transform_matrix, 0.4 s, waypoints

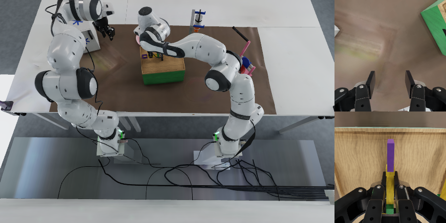R 469 128 194, 0 0 -100, 99 14 0, 13. L 517 387 305, 0 -1 -100, -46 -89 1, 50. Camera -310 20 1193, 36 -1 -93, 1 -100 1
right matrix: -0.137 0.991 -0.001 0.469 0.991 0.137 -0.004 0.128 -0.004 -0.002 -1.000 0.194; gripper: 0.013
left matrix: 0.888 -0.460 -0.001 0.517 -0.460 -0.888 -0.007 0.387 0.003 0.007 -1.000 0.305; gripper: 0.050

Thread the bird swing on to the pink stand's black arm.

right matrix: -0.111 0.994 0.004 0.460 0.983 0.109 0.149 0.119 0.147 0.020 -0.989 0.272; gripper: 0.000
left matrix: 0.888 -0.459 0.000 0.517 -0.459 -0.888 -0.007 0.387 0.003 0.006 -1.000 0.305
